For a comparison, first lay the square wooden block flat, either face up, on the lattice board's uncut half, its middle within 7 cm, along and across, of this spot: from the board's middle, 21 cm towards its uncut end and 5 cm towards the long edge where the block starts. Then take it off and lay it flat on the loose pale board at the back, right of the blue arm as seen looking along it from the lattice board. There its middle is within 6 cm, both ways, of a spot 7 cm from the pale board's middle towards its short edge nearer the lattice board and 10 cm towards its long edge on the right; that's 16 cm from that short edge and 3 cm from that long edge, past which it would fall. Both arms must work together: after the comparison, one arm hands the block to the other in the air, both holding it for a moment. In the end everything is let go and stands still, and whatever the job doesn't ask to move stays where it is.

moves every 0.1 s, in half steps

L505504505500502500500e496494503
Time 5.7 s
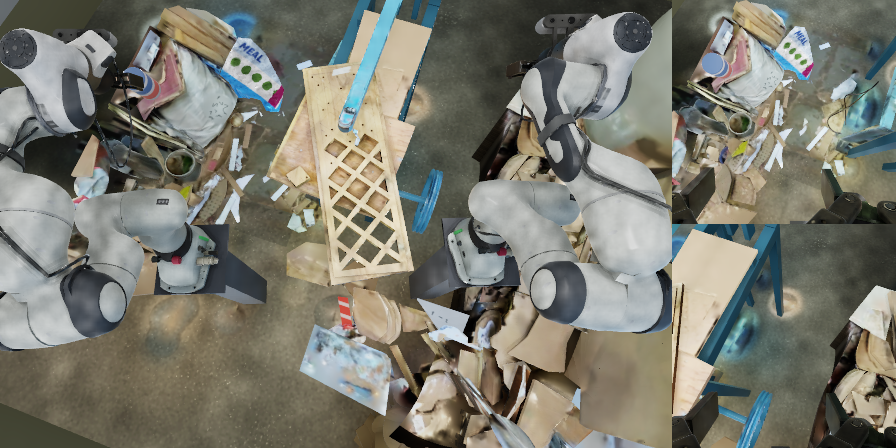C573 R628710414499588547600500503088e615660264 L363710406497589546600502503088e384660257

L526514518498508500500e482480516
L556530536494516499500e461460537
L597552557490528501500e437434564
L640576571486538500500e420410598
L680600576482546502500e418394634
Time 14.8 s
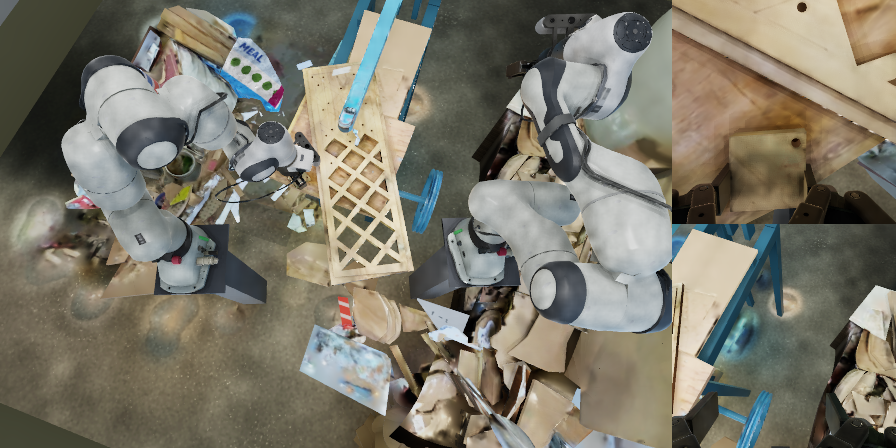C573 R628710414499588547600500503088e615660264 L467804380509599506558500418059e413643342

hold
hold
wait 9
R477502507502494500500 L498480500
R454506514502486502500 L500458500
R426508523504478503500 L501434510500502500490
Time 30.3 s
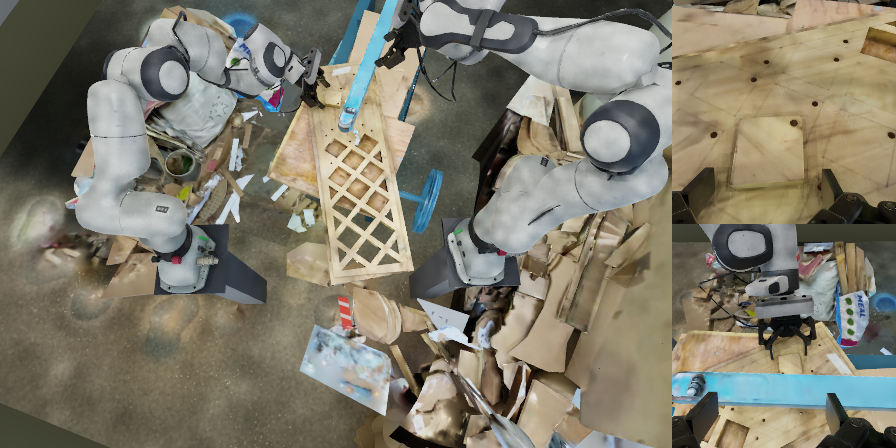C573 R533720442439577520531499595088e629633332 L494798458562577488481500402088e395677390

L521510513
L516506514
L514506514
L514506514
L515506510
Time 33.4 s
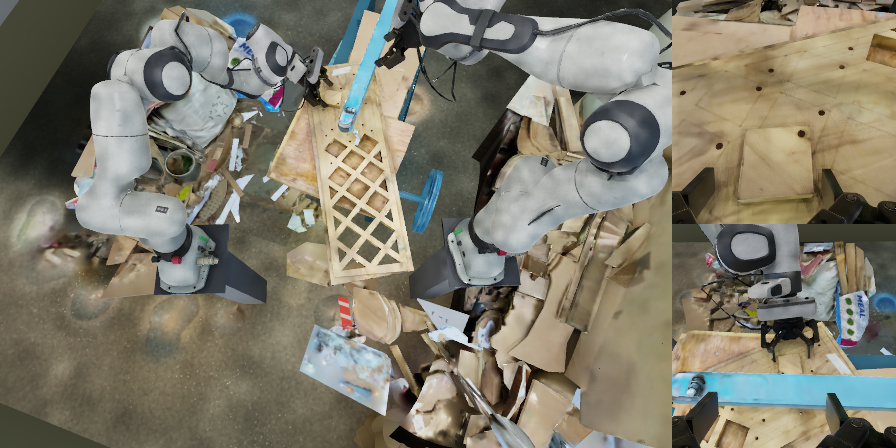C573 R533720442439577521531499595088e629633332 L497797459564576489481501402088e396678390

L490500485
L492500487
L491498489
L495498493
L497498496
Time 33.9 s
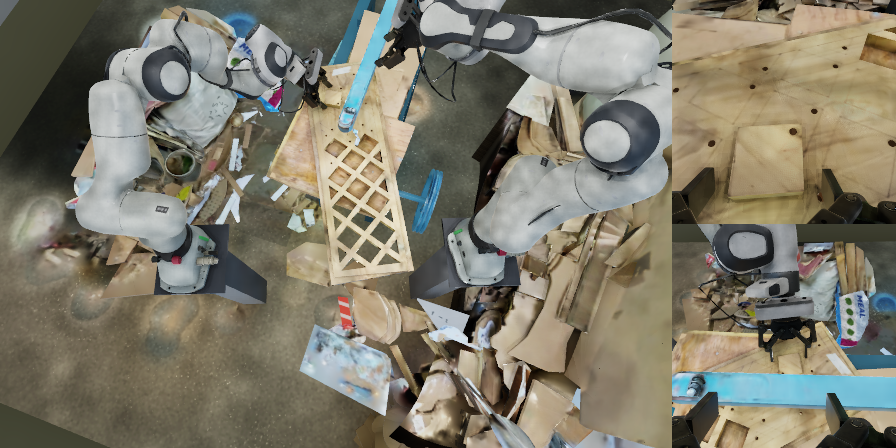C573 R533720442439577521531499595088e629633332 L496797457564576487481500402088e396677390

hold
hold
hold
hold
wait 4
L502502502502502502460
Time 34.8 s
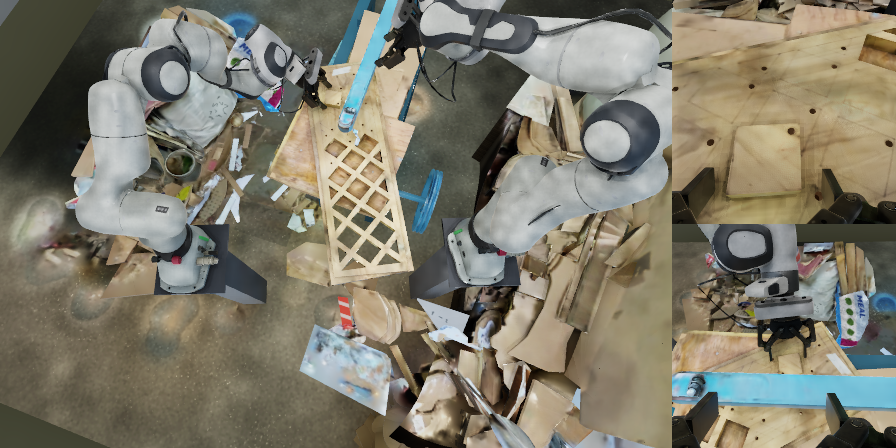C573 R533720442439577521531499595088e629633332 L496797457564576487481499402087e396677389

L502502502502502502460
L502502502502502500460
L502502502500500500460
L502502502500500500460
L502502502500500500460
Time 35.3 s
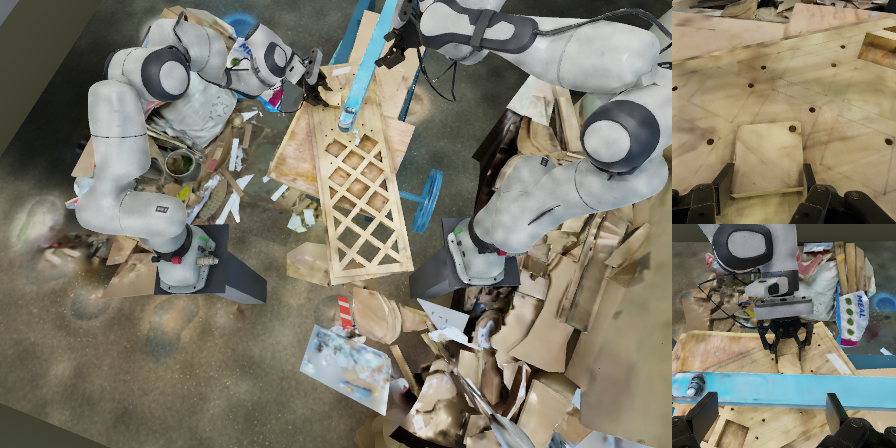C573 R533720442439577521531499595088e629633332 L496797457563576487481499402058e396677389

L502502502500500500460
L502502502
L502502502
L502502502
L502502502
L502502502
L502502502
L502502502
L504502503
L504502501
L502502500
L500478502
L498454502
L496410503
L492368501500502500490
L486336498502506500490
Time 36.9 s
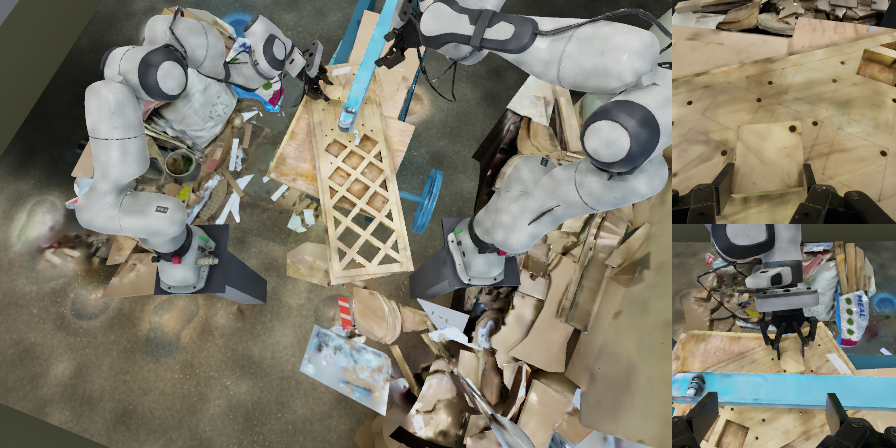C573 R533720442439577521531499595088e629633332 L497787459563576487481499402058e396672387

L478322495502508500490
L479322489500510500490
L482330484500510500490
L505340474500510500490
L526346469500512498490
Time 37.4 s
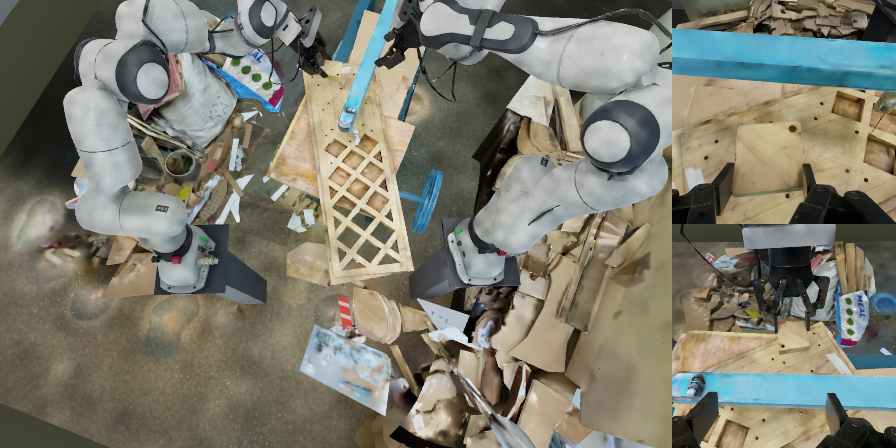C573 R533720442439577521531499595088e629633332 L497756458562577483475499403058e394659377

L558362459500512498490
L579374454500512498490
L580406458500508498490
L571436465500506498490
L554458475
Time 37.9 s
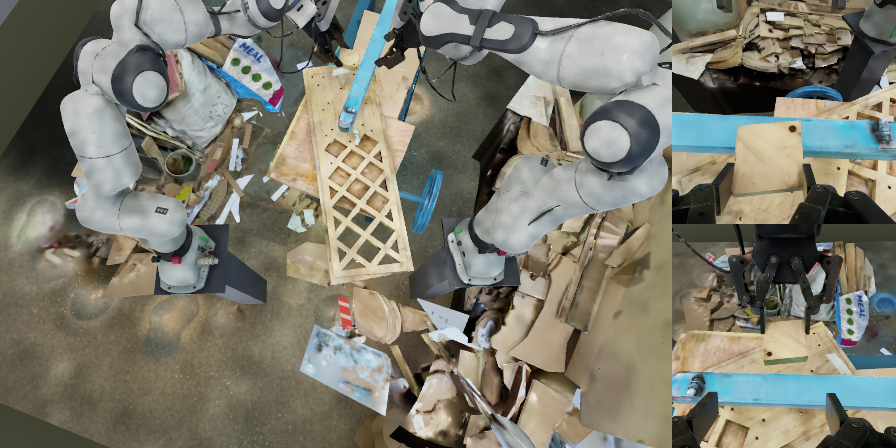C573 R533720442439577521531499595088e629633332 L510737451561577480470499405058e397654372

L537472483
L528476490
L519480494
L517482496
L517484494
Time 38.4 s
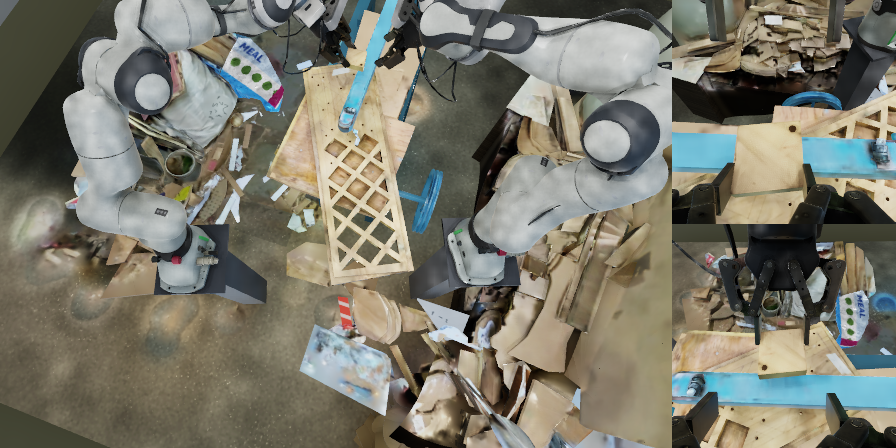C573 R533720442439577521531499595088e629633332 L514734448560577480469499405058e399654371

L519484494
L521484493
L523484493
L521486495
L514488498
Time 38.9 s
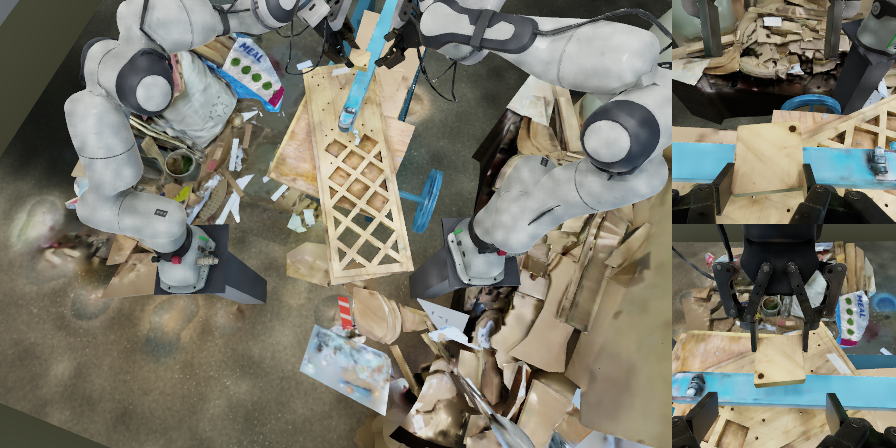C573 R533720442439577521531499595088e629633332 L517733447560577480469499405058e400654371

L510490501
L506492503
L506492503
L506492503
L506492503
L506494503
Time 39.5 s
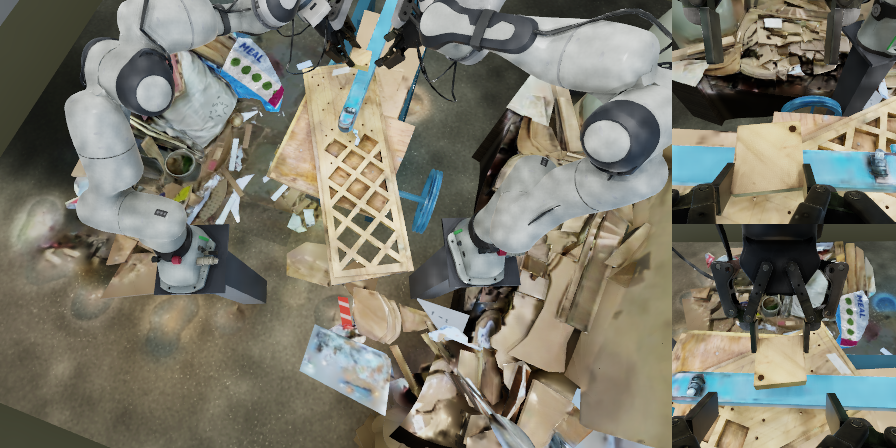C573 R533720442439577521531499595088e629633332 L518732447561577480469499405058e400654371

L504496503
hold
hold
hold
hold
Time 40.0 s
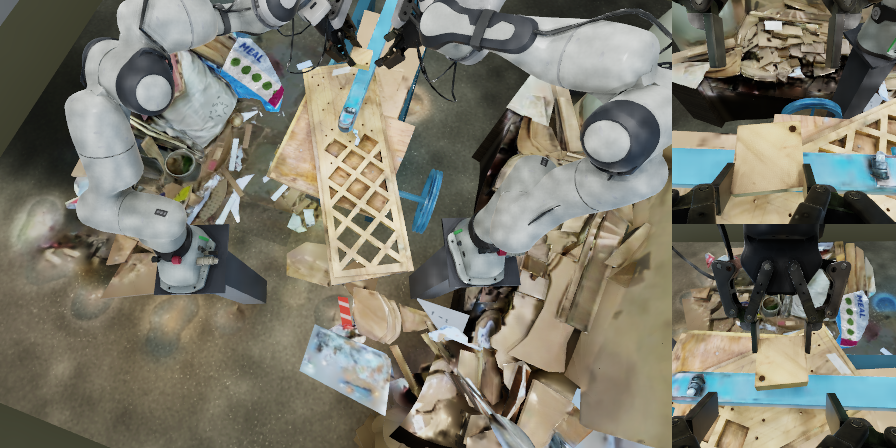C573 R533720442439577521531499595088e629633332 L518732447561576480469499405058e400655371

hold
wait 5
R489514505498496500500
R479528509498492500500
R470540516500492502500
R463546519500492502500
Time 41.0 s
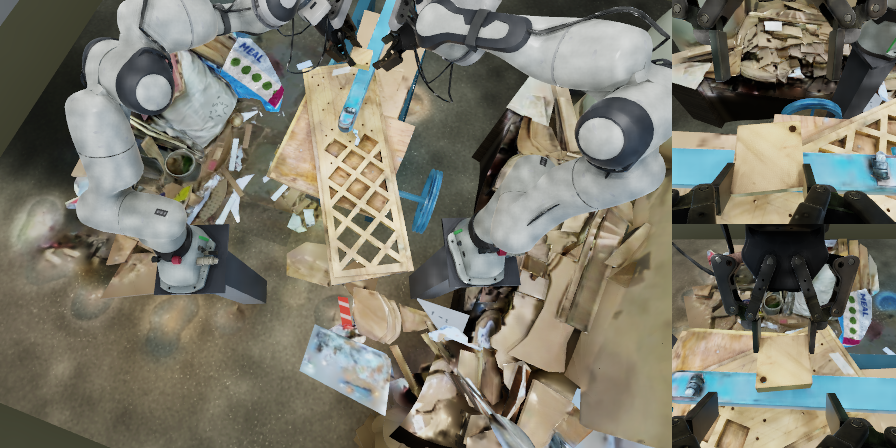C573 R531723442439577519530500596088e626633334 L518732447561576479469499405058e400655371

R465542524500492502500
R471532522
R473524521
R478516517501496504500
R480512515503498506500
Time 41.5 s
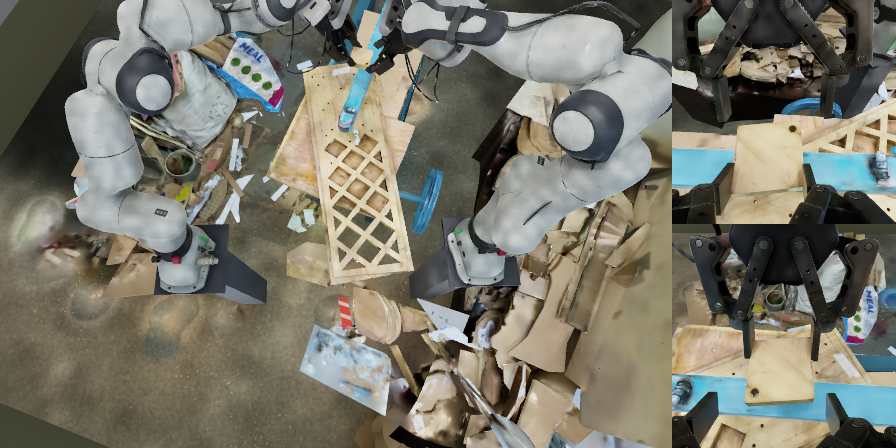C573 R527730444440578517528500596088e618633338 L518732447561576479469499405058e400655371

R482512516503498506500
R484512514503498506500
R484512514503498504500
R486508514
R488504513503498504500
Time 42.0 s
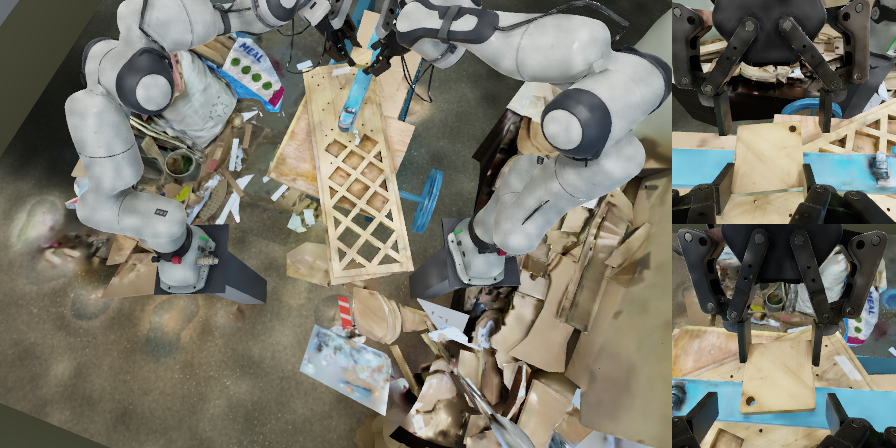C573 R525732445440578517528500596088e615633339 L518732447561576479469499405058e400655371

R492500511503498506500
R494498511503498506500
R495496509503498506500
R495496509501498506500
R495498507
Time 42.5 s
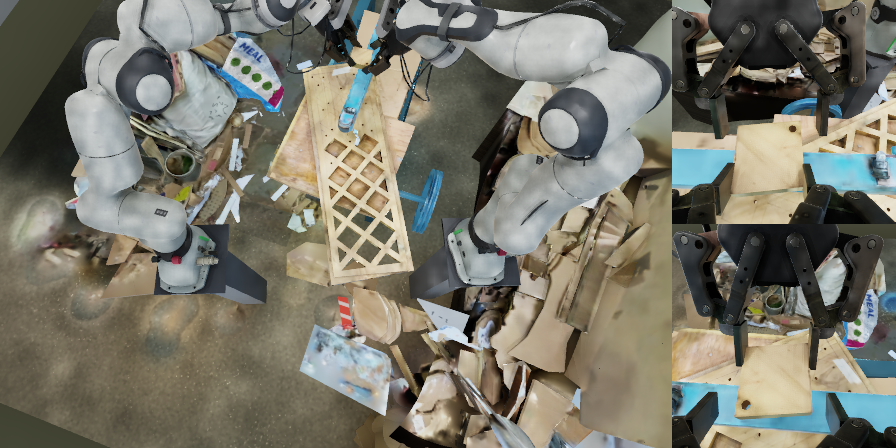C573 R525732446439577518528500596088e614633340 L518732447561576479469499405058e400655371

R496500503
hold
hold
hold
hold
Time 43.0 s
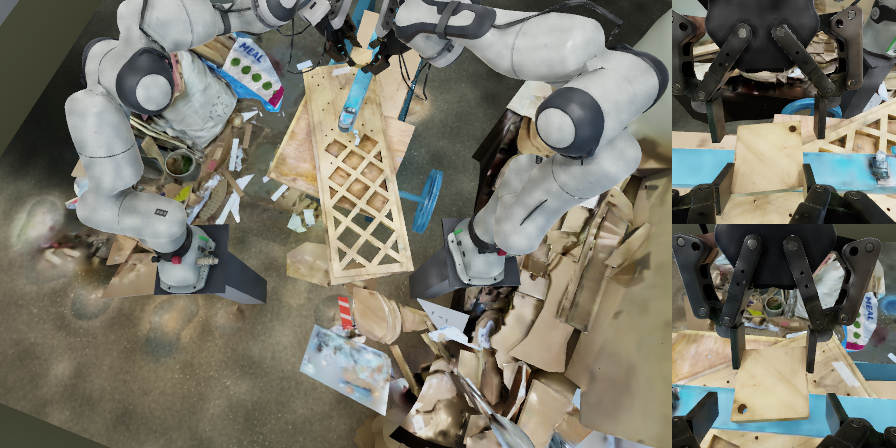C573 R524732446438577518527500596088e613634340 L518732447561576479469499405058e400655371

hold
hold
hold
R502498500500500500460
R502498500500500500460
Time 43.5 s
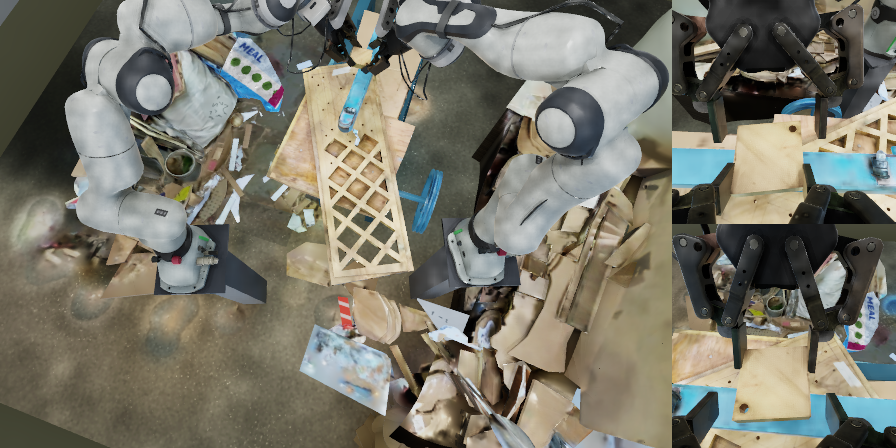C573 R524732446438577517527500596080e613634340 L518732447561576479469499405058e400655371

R502498500500500500460
R502500500500500500460
R502500498500500500460
R502500498500500500460
R502500498500500500460
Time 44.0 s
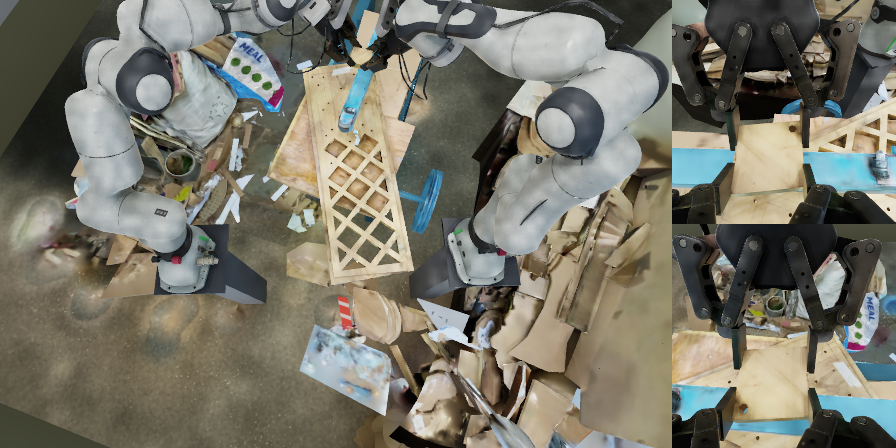C573 R524732446438577517527500596059e613634340 L518732447561576479469499405058e400655371

hold
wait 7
L500500498502500500530
L500500498502500500530
L500498498502500500530
L500498498500500500521
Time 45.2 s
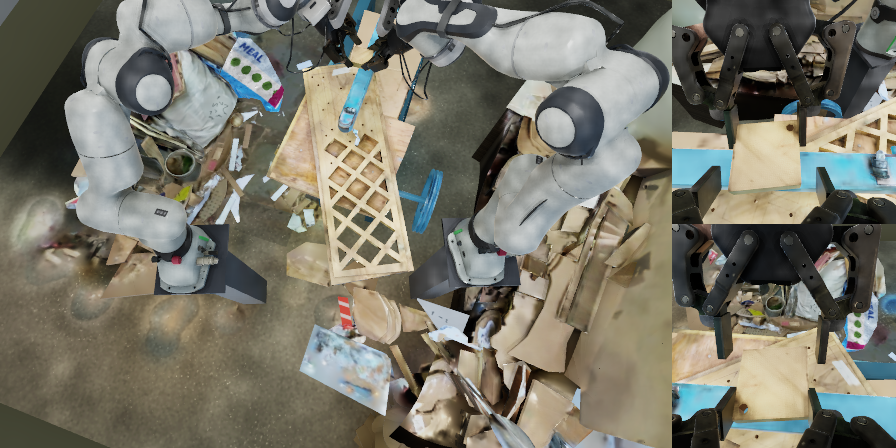C573 R525732447438577518528500596059e613634340 L518731447561576480469500405084e400655371

R518500502 L485490504500500500508
R539500507 L471482508
R564502517500500500490 L458474513
R584502521500504500490 L448466513
R594502522 L446464513
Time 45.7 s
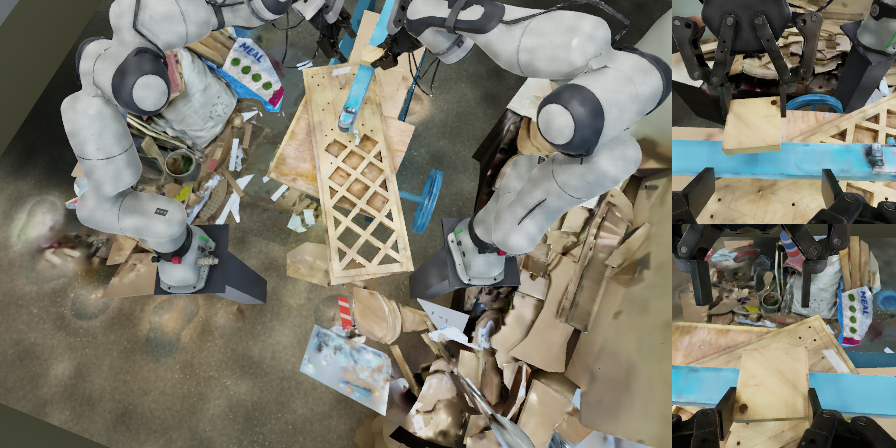C573 R534734450439577519529500596059e615634341 L513728450561577481469501405088e398653370

R569498511 L461474507
R565504511500502500490 L463474503
R566512517500504500490 L465476503
R576520522500506500490 L459472505
R562516518 L465476503
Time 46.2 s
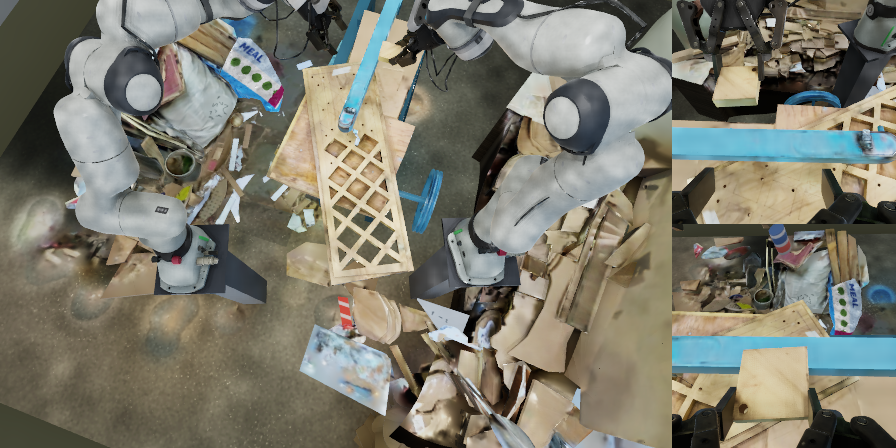C573 R548736454440577521532500595059e618634341 L506723452560577481469501405088e395651368

R559526526500506500490 L465476503
R554534533500506502490 L467476504
R557546544500508500490 L467476504
R547544541500506498490 L473480503
R542556550501508496490 L482486500
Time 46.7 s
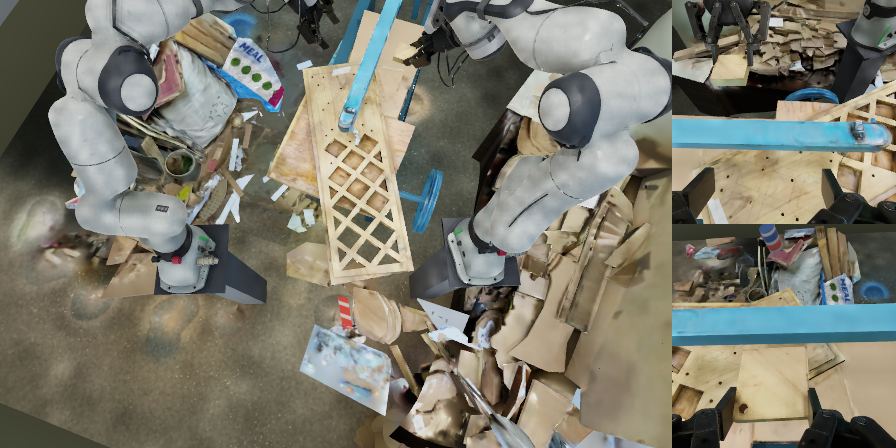C573 R559742458439575523536501593059e616634343 L501719453560578481469501405088e393649367

R535562559501508496490 L490492499
R535574569501510496490 L496496497
R530564562501508494490 L499498496
R526572566501508492490 L499498496
R517574567501508494490 L499498496
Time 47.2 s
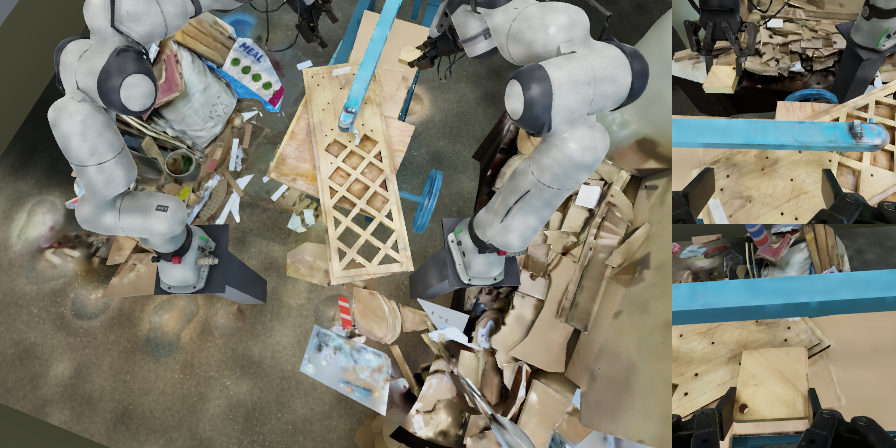C573 R564752465439575526540501592059e604637351 L501718453560577480469500405088e393649367

R515582571501508494490 L496500497
R510570560501506494490 L496500499
R509576558501506494490
R504580559501506494490
R502588561501506496490 L503502496
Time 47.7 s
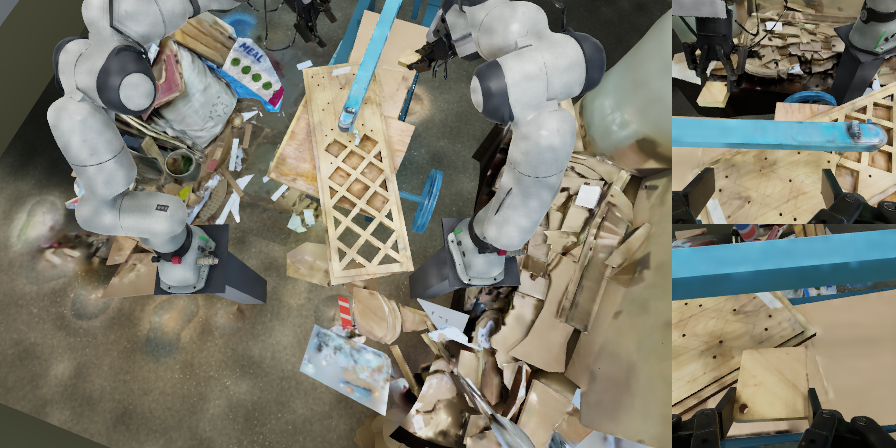C573 R566765472441576528544501590059e593644361 L500718453561576480469500405088e393649367

R503572553501504496490 L504502497
R504580549
R502586547
R500594544
R501578538
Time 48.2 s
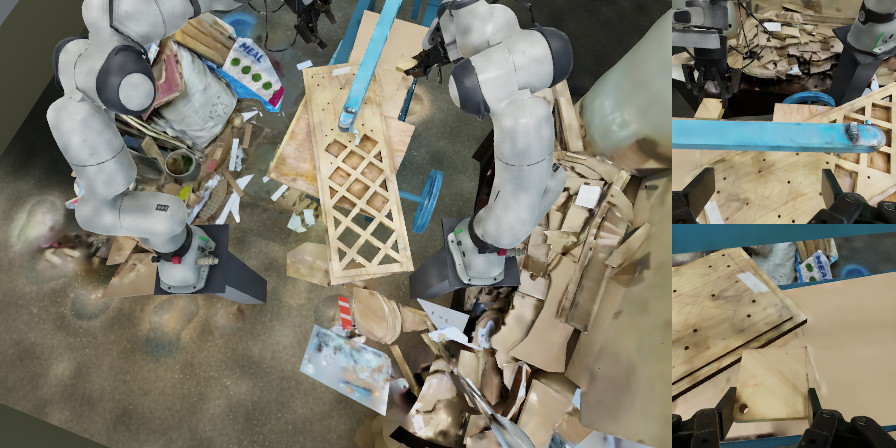C573 R567779478441576528545501589059e587653371 L500718453561576479468499405088e393649367

R500582532
R498580528
R497576524
R497572522
R499558520
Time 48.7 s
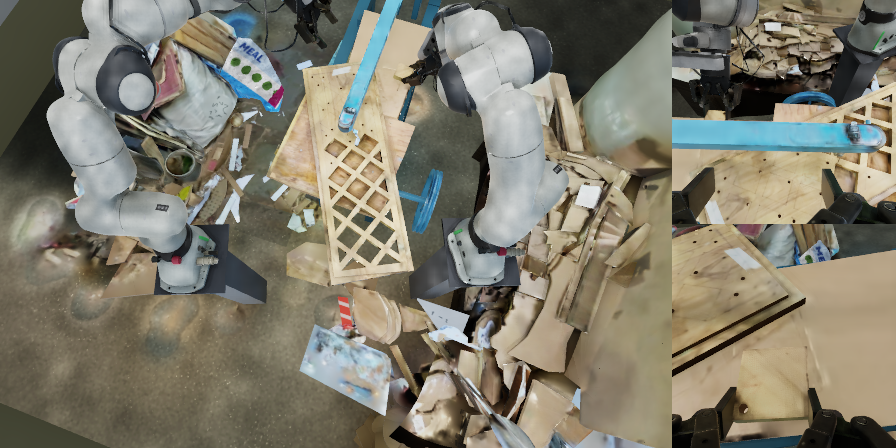C573 R566792479442576528545501589059e583661378 L500718453561576479468500405088e393649367

R499548520
R500540518
R500534516
R500530514
R500530514
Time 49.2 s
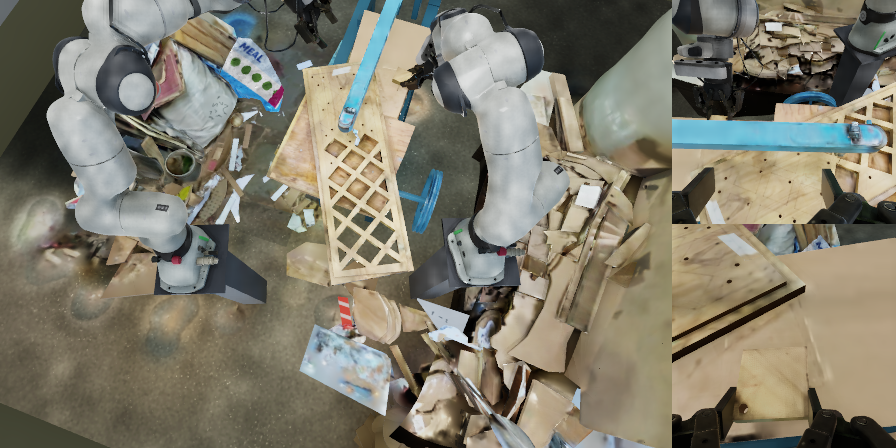C573 R566798480442576528545501589059e582665381 L500718453561576479469500405088e393649367

R500530514
R500530514
R500526514
R500520512
R500516512
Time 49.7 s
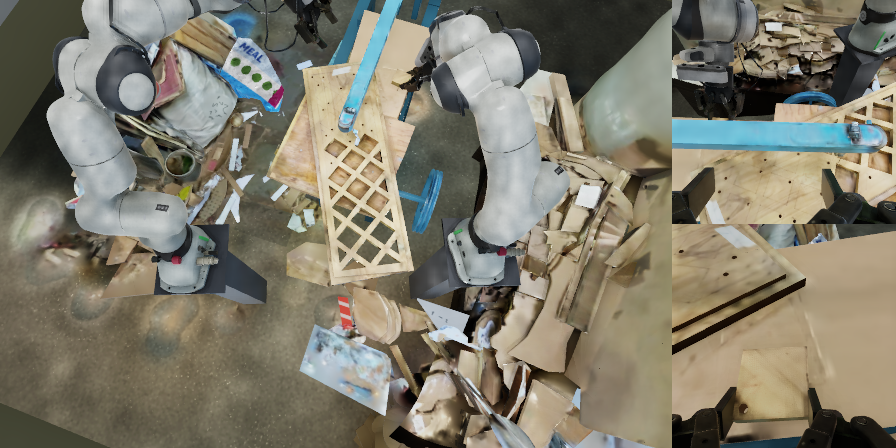C573 R566801480442576528545501589059e582667382 L500718453561576479469500405088e393649367

R500512512
R500510512
R500510512
R503510510
R503510506
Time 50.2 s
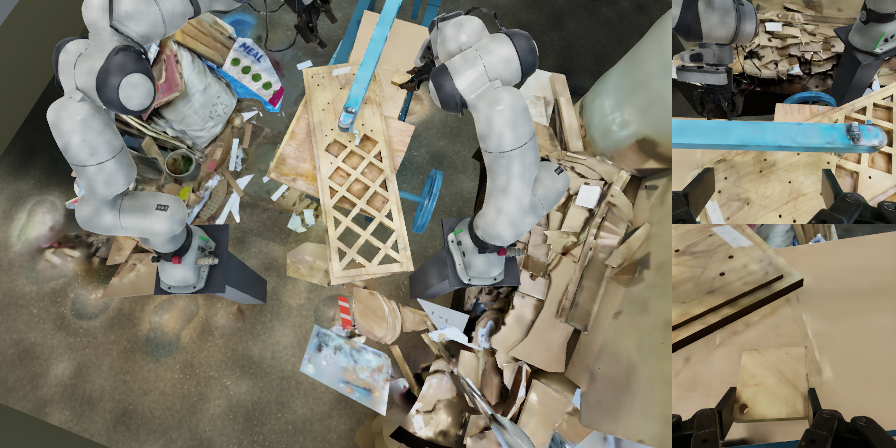C573 R566802481442576529545500589059e581668383 L500718453561576479469500405088e393649367

R503506504
R504502503
R502498500
R502496500
R502496498
hold
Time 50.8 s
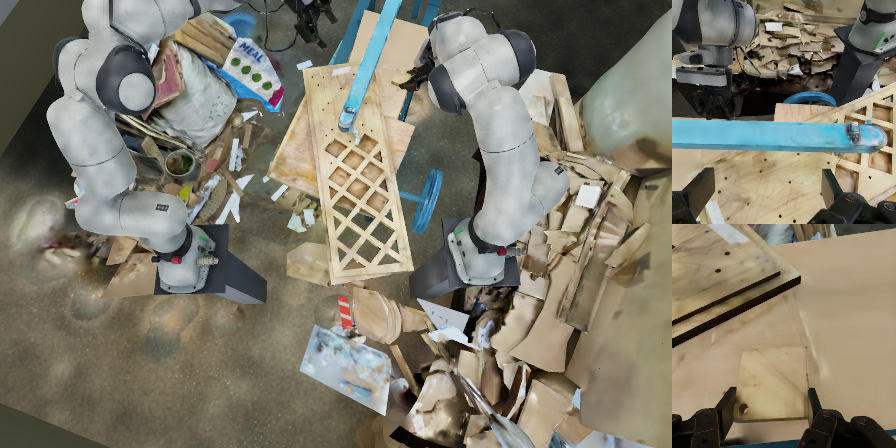C573 R566802482442577529545500589059e581669383 L500718453561576479469500405088e393649367

hold
hold
R498498498
R498498498
R498498498
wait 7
R501500496500502500529
R501498496500502500529
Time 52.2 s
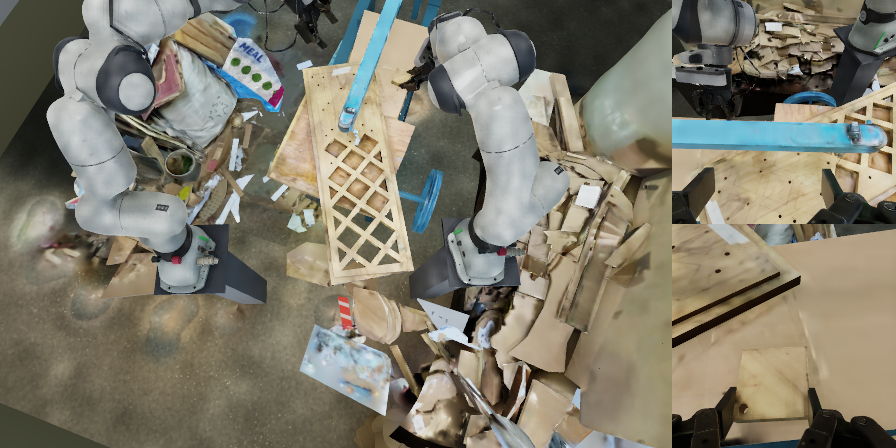C573 R566802482443577529545500589062e581669383 L500718453561576479469500405088e393649367

R501498496500502500529
R500496498500502500523
R509484493500502500511
R520472488
R533450480
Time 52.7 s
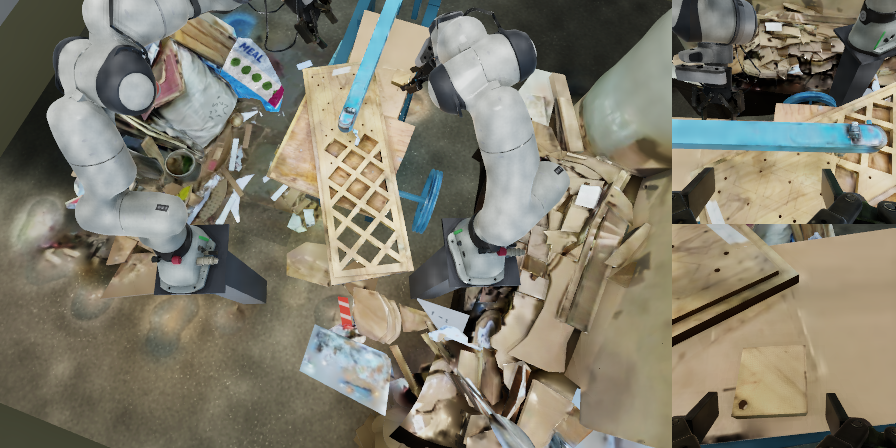C573 R568801482443577530546499589088e581667382 L500718453561576479469500405088e393649367

R544434474
R547426468
R543428461
R533440462498494500500
R523454465496494499500
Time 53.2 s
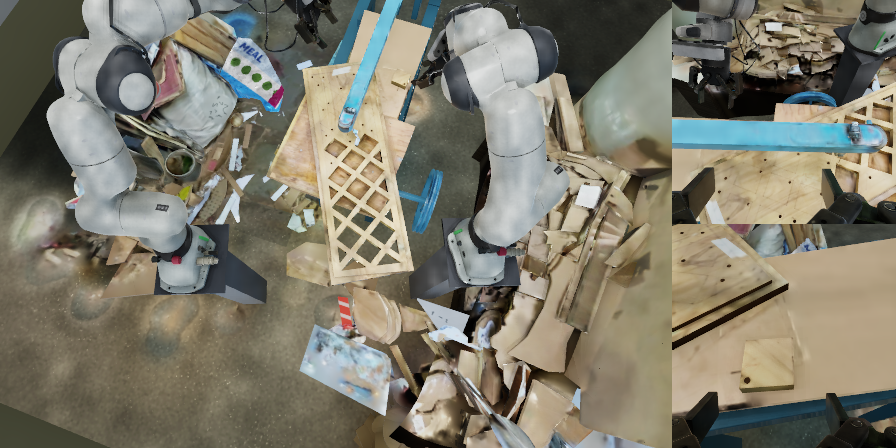C573 R576790479443576532548498588088e586659378 L500718453561576479469500405088e393649367

R512472471496494499500
R505486478496494499500
R500494484496494499500
R500498488496492497500
R500496488496492497500
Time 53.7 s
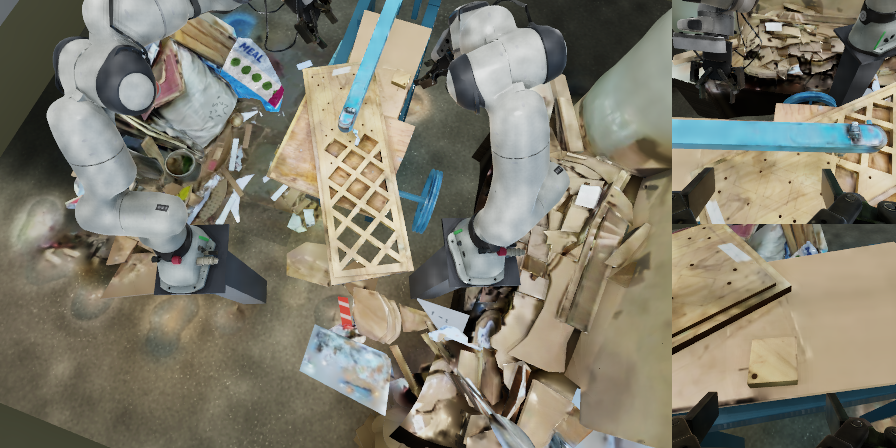C573 R577788477443576532547499588088e588657376 L500718453561576479469500405088e393649367

R499496490496494497500
R499494494
R500494498
R500494498
hold
